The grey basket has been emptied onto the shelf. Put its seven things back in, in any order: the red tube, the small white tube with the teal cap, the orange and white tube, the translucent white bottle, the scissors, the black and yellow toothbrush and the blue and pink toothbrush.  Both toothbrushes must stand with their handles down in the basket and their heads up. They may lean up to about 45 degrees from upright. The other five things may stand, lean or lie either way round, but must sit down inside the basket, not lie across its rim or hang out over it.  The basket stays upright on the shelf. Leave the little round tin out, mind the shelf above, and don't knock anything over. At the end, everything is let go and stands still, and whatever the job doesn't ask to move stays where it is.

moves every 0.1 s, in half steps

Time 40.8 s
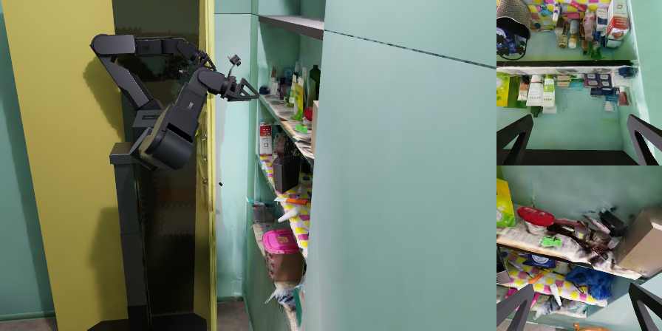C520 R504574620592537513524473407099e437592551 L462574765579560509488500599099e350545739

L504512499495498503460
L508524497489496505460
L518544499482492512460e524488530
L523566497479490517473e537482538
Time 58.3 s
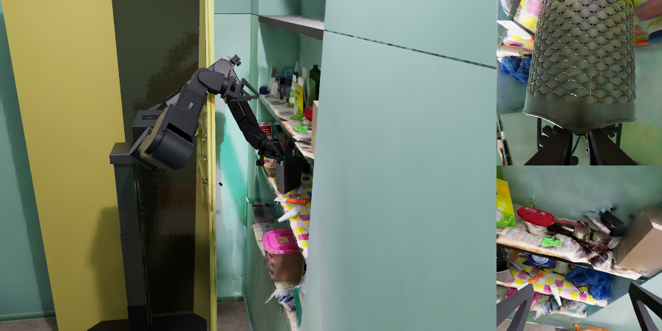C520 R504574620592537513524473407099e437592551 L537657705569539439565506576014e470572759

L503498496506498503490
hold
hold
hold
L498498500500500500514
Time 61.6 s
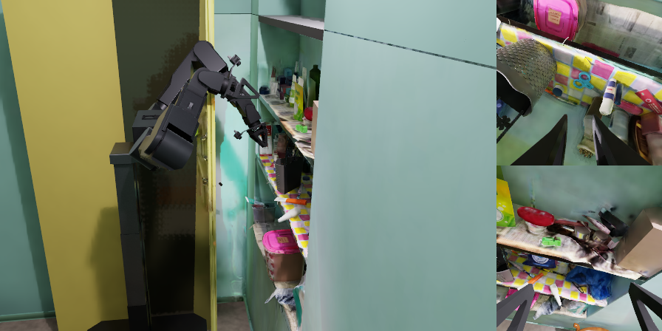C520 R504574620592537513524473407099e437592551 L517653736543588482467534588026e449553765

L500514557501464510500
L506512559501462506500
L512516560501460504500
L508524560501462506500
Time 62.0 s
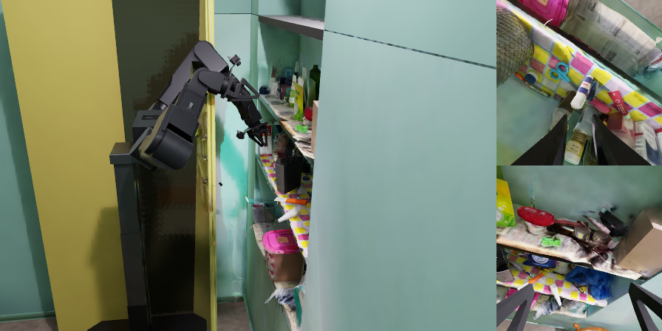C520 R504574620592537513524473407099e437592551 L517655745542590493443533575026e449553764

L514528561501462504500
L511538562501460506500
L511544564503460505500
L515544565504460503500
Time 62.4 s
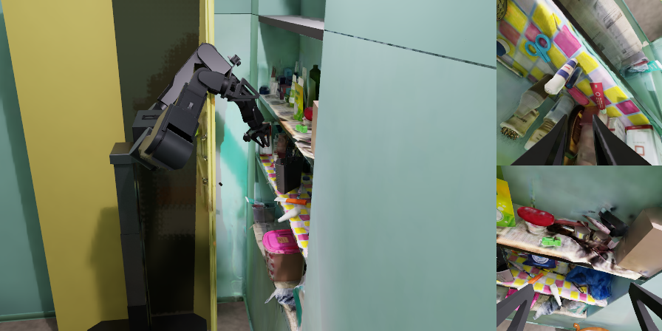C520 R504574620592537513524473407099e437592551 L520660756541591505424532556026e453556765

L517548563504464501500
L518548559506466499500
L508538544504476501500
L507532537504484499500
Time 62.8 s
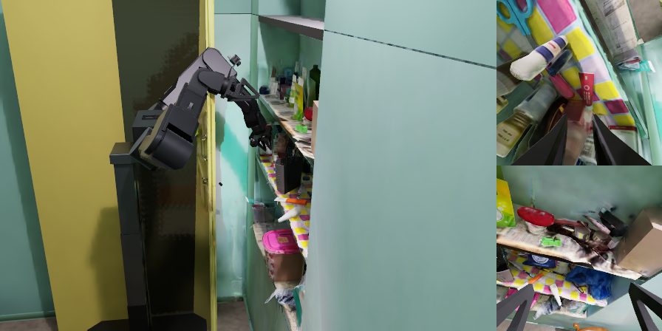C520 R504574620592537513524473407099e437592551 L523666764541590516415532541026e458561765

L509528536505482497500
L503534535504484501500
L499532532504486503500
L500524526502490500500
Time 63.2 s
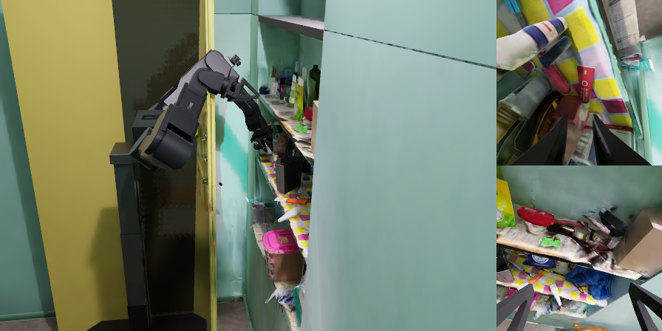C520 R504574620592537513524473407099e437592551 L525669767542588521412533534026e460564766

L503520525504492499500
L499522524504490501500
L497526524502490502500
L499524524502492500500
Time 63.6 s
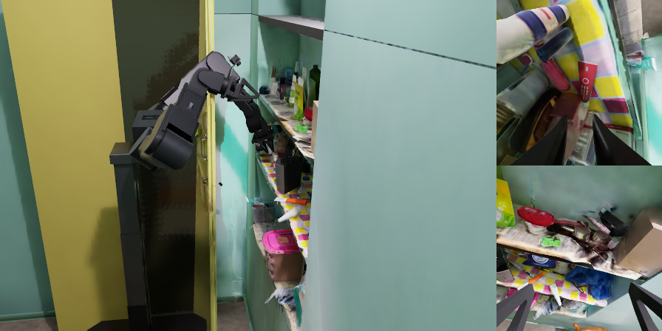C520 R504574620592537513524473407099e437592551 L526670769543587524411535530026e462565766

L499522524504492501500
L495520521502494502500
L494518515
L494514515
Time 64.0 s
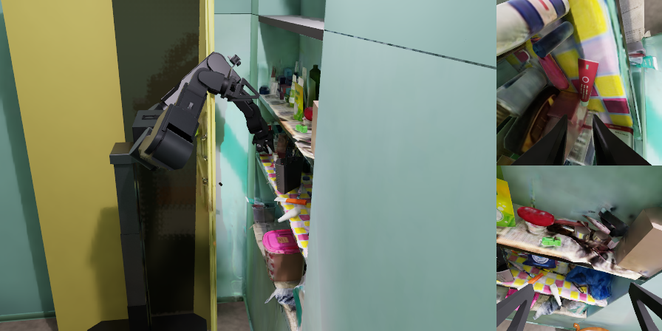C520 R504574620592537513524473407099e437592551 L526671770543587526411535529026e462566766

L494514515
L494514513
L494514515
L494512511
L497506506
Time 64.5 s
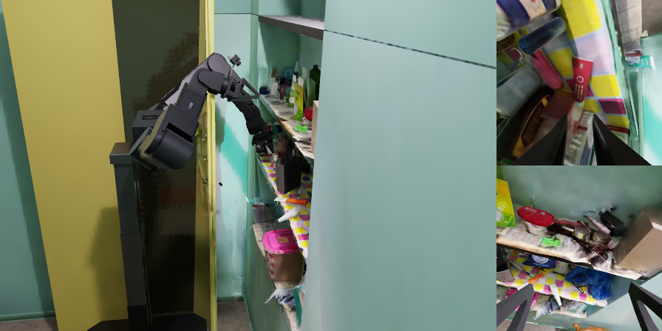C520 R504574620592537513524473407099e437592551 L525673772541587526410534528026e463567767

hold
hold
hold
L509518507500500500513
L520534515500500500513
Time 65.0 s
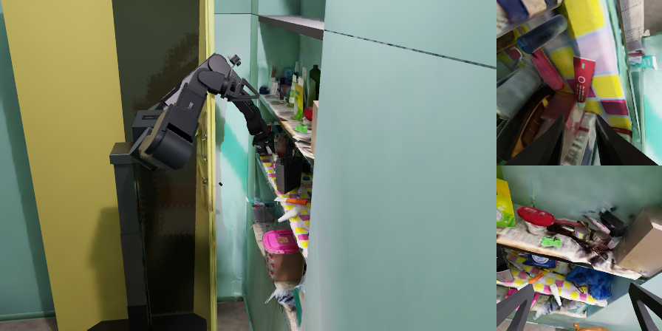C520 R504574620592537513524473407099e437592551 L527675773542587526410535528035e464569767

L521546519502500500507
L518538519
L514524512
L515516508
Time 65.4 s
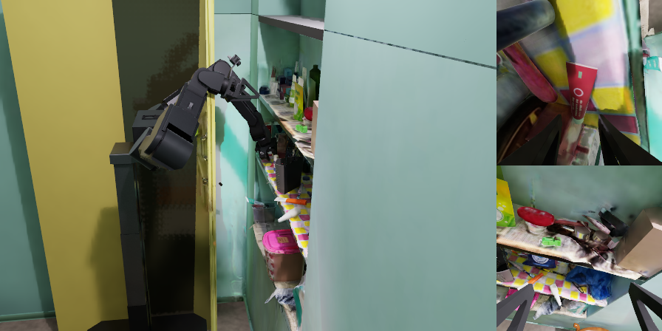C520 R504574620592537513524473407099e437592551 L530682776541587527410534528038e468575768

L513516506
L510516503
L508514503
L508506501
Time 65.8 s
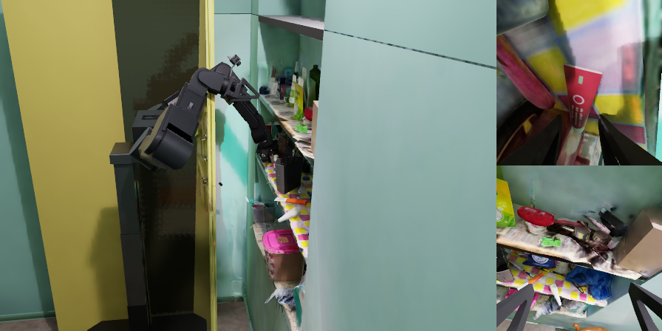C520 R504574620592537513524473407099e437592551 L531685777541587527410534528038e470578768

L506504499
L505506497
L503508496
L503508496
L503512496
L502514498
L502514498
L502514498
L500516498
L500514498
L501516496
L501516496
L501516496
L501516496
L500516498
L500516498
L500514498
L501516496
L501514496
L500512498
L501508496
L500508498
L500508498
L500508498
L501508496
L501508496
L501508496
L501508496
L501508496
L501508496
L501508496
L501508496
L501508496
L501508496
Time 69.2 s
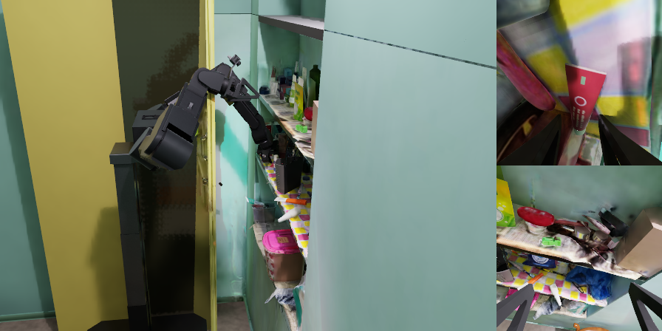C520 R504574620592537513524473407099e437592551 L532685778542587527410535528039e470579768

L500508498500502502462
L501508496500502502462
L501504496500502500477
L501500496500502500483
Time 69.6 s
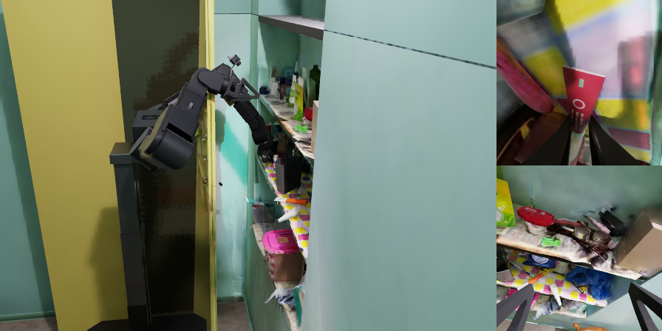C520 R504574620592537513524473407099e437592551 L532686778542587527410535528017e471579768

L499500496500500502484
L501500496500500502484
L501500496
L501500496
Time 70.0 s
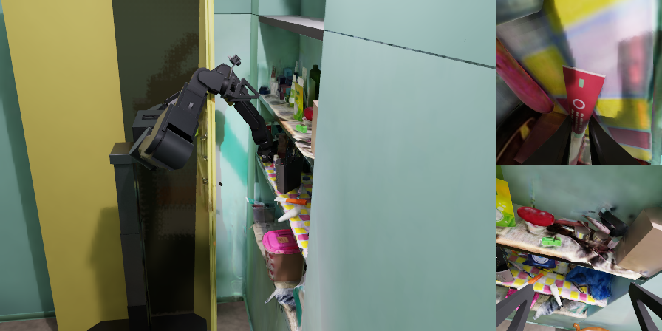C520 R504574620592537513524473407099e437592551 L532686778541587527410534528017e471579768

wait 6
L490492497
L480484495
L467474491499492504490
L459466488499482508490
L471464492500476500490
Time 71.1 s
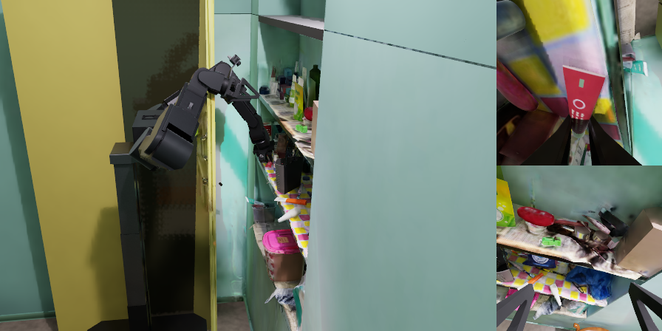C520 R504574620592537513524473407099e437592551 L525685776534589531406529518017e469576767

L480466495499470492490
L479480493499470494490
L481488493499470494490
L484494498501474494490
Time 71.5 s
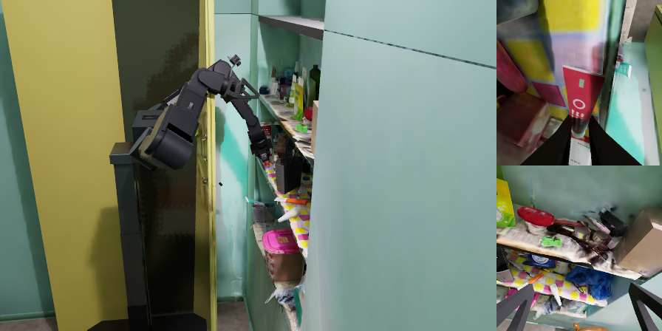C520 R504574620592537513524473407099e437592551 L521683776529587539406533496017e468575767

L484500500501482496490
L488500500500490498490
L494504501
L499510504
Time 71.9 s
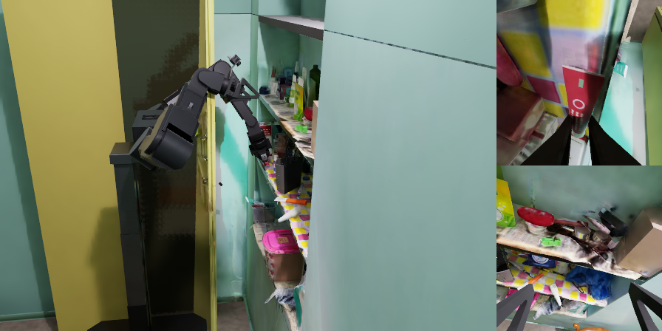C520 R504574620592537513524473407099e437592551 L519684776527587542406534490017e469575767

L501512506
L505512509
L508506511
L508500511
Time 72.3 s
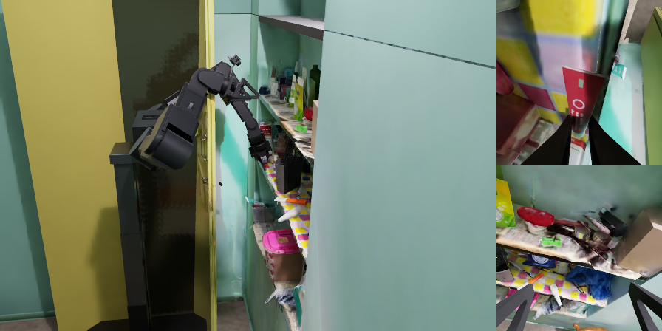C520 R504574620592537513524473407099e437592551 L519686776526587542406533490017e470577768

L505500509
L503500508
L503500508
L503500508
L503500508
L501500506
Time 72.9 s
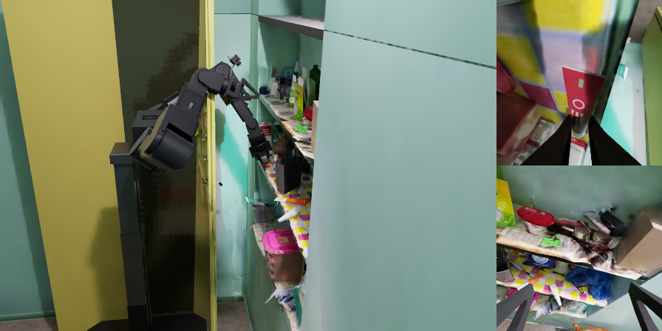C520 R504574620592537513524473407099e437592551 L520686777527587542406534490017e470577768

L499500504
hold
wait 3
L500500500500500500523
L500500500500500500523
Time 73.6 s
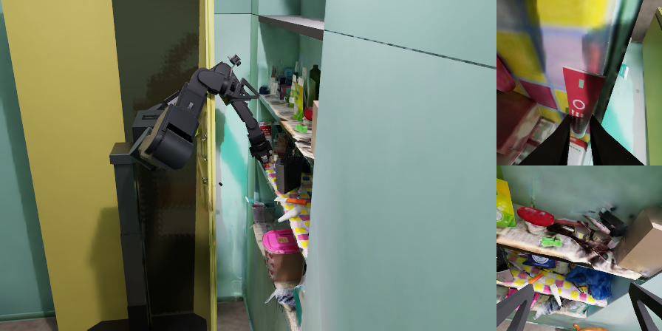C520 R504574620592537513524473407099e437592551 L521686778528586542407535489027e470577768

L498500500500500500519
L490504499
L490504497
L490504497
L490504497
L487490492
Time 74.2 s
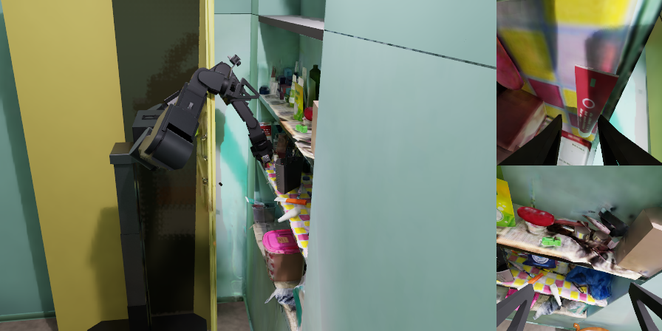C520 R504574620592537513524473407099e437592551 L521685778528586542407535490037e469577768

L482476487
L484458482
L494442483
L513446492501500492500
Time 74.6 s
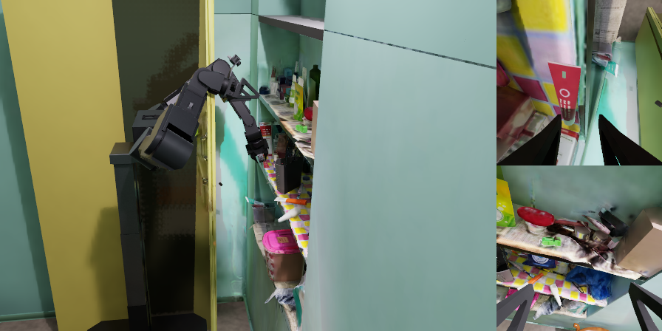C520 R504574620592537513524473407099e437592551 L515682775524588541405531490038e467573769

L520464499499498490500
L520478501499498492500
L518480501501498494500
L520480501501498492500
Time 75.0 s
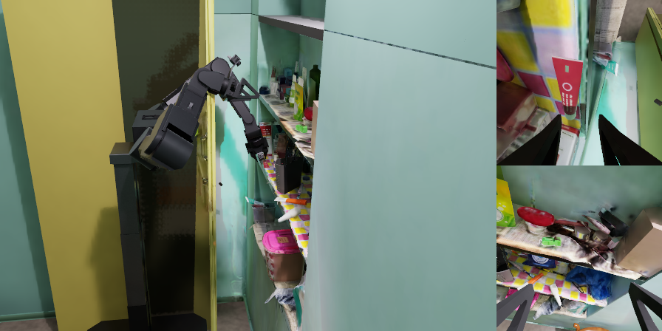C520 R504574620592537513524473407099e437592551 L515681775524588541405531489038e466572769

L522478499501500492500
L518480499501500494500
L516484500
L512490502
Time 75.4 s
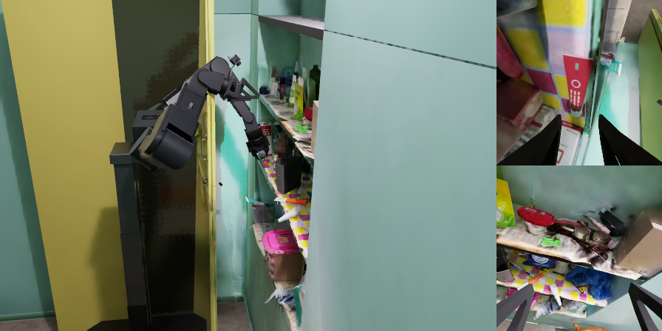C520 R504574620592537513524473407099e437592551 L516679775526587541406533489038e465571769

L506496501
L504496499
L502496498
hold
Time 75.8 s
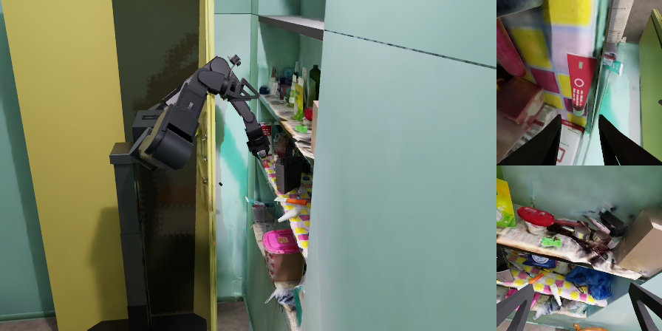C520 R504574620592537513524473407099e437592551 L517679775527587541406534489038e465571769

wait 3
L502502500e500500498
L502506502496502499500e500500498
L503510505492502499500e502500498
L502512514490504499500e503500496
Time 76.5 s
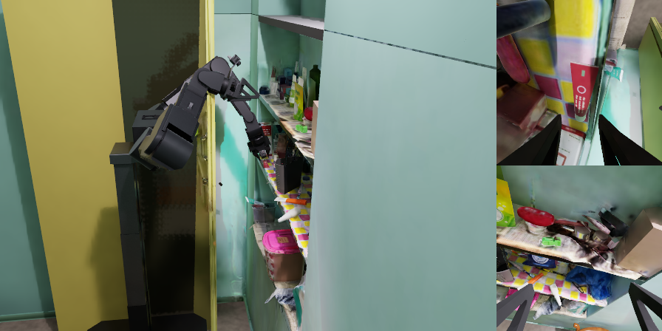C520 R504574620592537513524473407099e437592551 L518680773528589535407534489038e465571768

L503514523488504498500e503500496
L504512529488504498500e503500494
L506512529484504496500e503500494
L503510533484506496500e503500492
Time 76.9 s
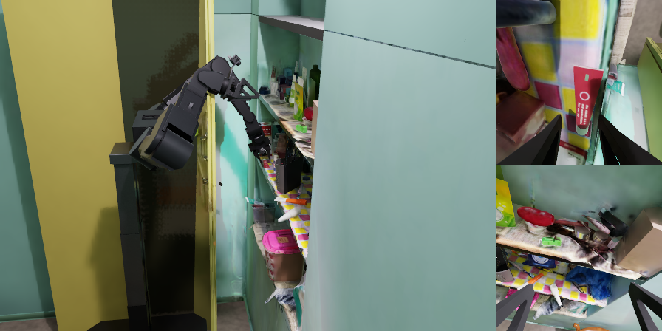C520 R504574620592537513524473407099e437592551 L519682774532592522407535488038e466571767

L501506535484506498500e503498492
L499502534482506497500e503500492
L499498534480508495500e503500492
L495494538482508495500e503500494
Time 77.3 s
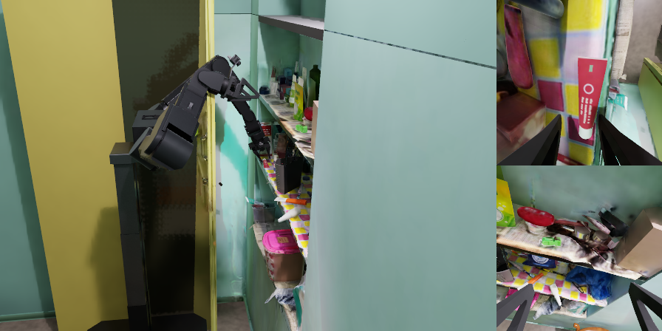C520 R504574620592537513524473407099e437592551 L520683777536593500408536488038e466571766

L493490537484508498500e503500494
L491486535484508498500e503500494
L491484533484508496500e503500494
L489484533486508498500e503500496
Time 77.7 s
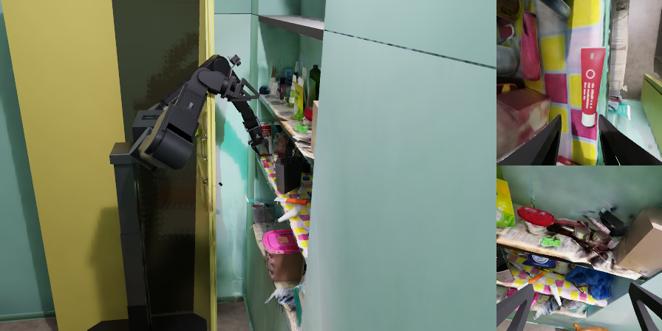C520 R504574620592537513524473407099e437592551 L519680780539590482408537488038e467571765

L486484530488506500500e503500496
L488482529490504499500e503500496
L488484525494504499500e501498496
L489490521496504499500e500500498
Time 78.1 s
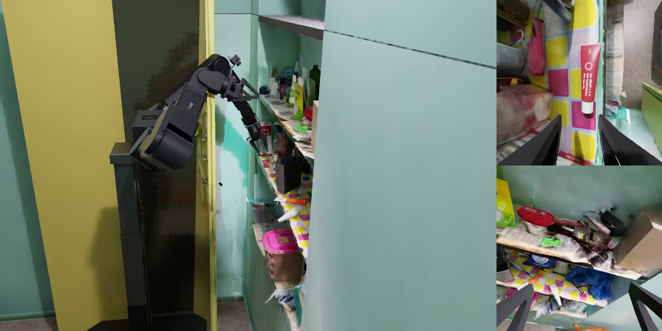C520 R504574620592537513524473407099e437592551 L518676783539588472408538488038e467571764

L492494517e500500498
L492498515e500500500
L494500511
L495502509
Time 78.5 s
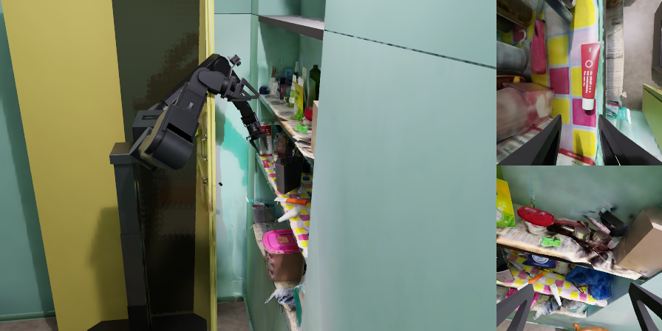C520 R504574620592537513524473407099e437592551 L517676784540587471408538489038e467571764

L495502509
L495502509
L497502508
L497502504
